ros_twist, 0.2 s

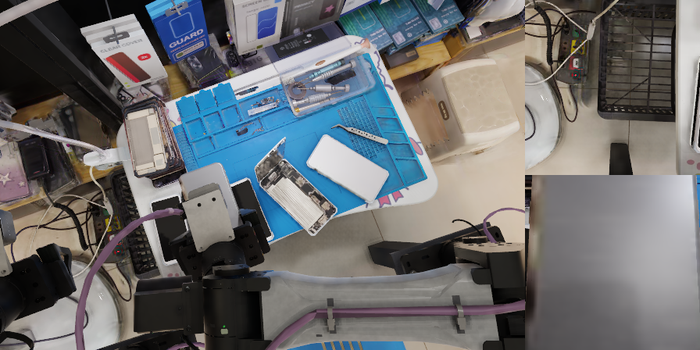R 187 85 169, 54 1 -84, 6 -100 2, 76. L 206 336 226, 35 3 -94, 5 -100 -2, 77. Camera 156 23 745, 15 -5 -99, -30 -95 0

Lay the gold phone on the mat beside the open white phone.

right_twist: {linear: {x: 0.008, y: 0.074, z: -0.079}, angular: {x: -0.03, y: 0.00, z: 0.00}}
right_gripper: {position: 0.061}
left_twist: {linear: {x: 0.007, y: 0.026, z: 0.017}, angular: {x: 0.01, y: 0.03, z: -0.01}}
left_gripper: {position: 0.076}
